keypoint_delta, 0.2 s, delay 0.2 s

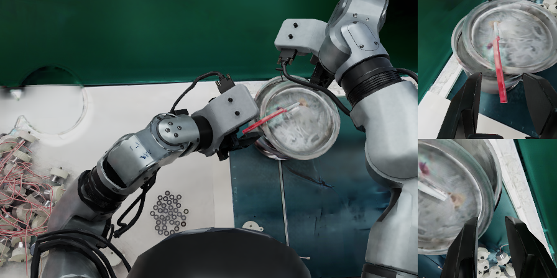R 186 568 267, 0 100 -1, 43 1 90, 23. L 69 566 188, 75 57 32, 40 -1 -92, 38. Camera 706, 0 96 28, 100 0 0

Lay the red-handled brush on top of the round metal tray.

R500500500502500504498500496 L502510502497501503500502495
